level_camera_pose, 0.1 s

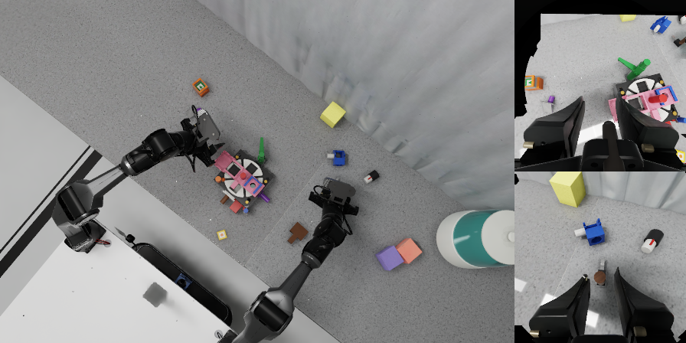R 248 1453 184, 21 75 63, 95 0 -32, 32. L -113 1343 312, 49 82 30, 52 0 -85, 45. Camera 1503, 1 99 16, 100 -1 0
R562863296521575563595500468032 L472836328549582530552500415045

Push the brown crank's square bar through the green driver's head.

R562865297525574562592500462032 L472836328549582530552500414044
